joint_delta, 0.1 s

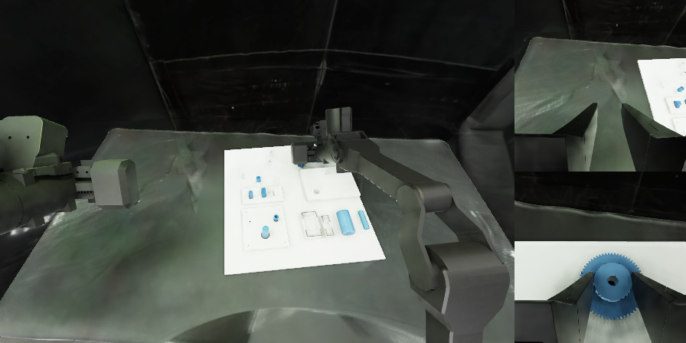R joints 7 138 107 -16 0 0, 617 -176 32, 68 8 -73, 12 -99 0, 30. L joints 1 70 73 -45 1 -1, 352 253 267, 75 0 -66, 2 -100 2, 21. Camera 153 -3 551, 59 2 -81, 2 -100 -1

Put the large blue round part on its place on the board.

R500496505491500500496 L500500500500500500501
